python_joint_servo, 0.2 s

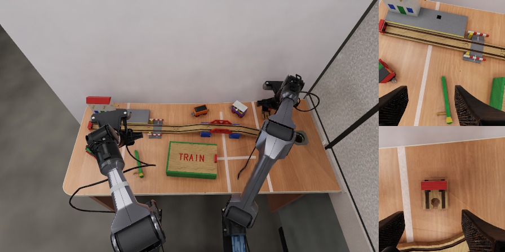R joints -28 129 -112 5 68 -27, 442 -365 70, 17 0 -99, -3 -100 -1, 65. L joints 28 63 -53 -8 58 19, 243 246 199, 46 8 -88, 18 -98 0, 53. Camera -130 13 921, 50 -1 -86, -2 -100 0
right.servo_j([-0.486, 2.256, -1.950, 0.093, 1.195, -0.463])
right.gripper.move(0.065)
left.servo_j([0.487, 1.105, -0.918, -0.141, 1.021, 0.335])
left.gripper.move(0.053)

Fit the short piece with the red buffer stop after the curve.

right.servo_j([-0.477, 2.317, -1.938, 0.092, 1.119, -0.460])
right.gripper.move(0.066)
left.gripper.move(0.054)
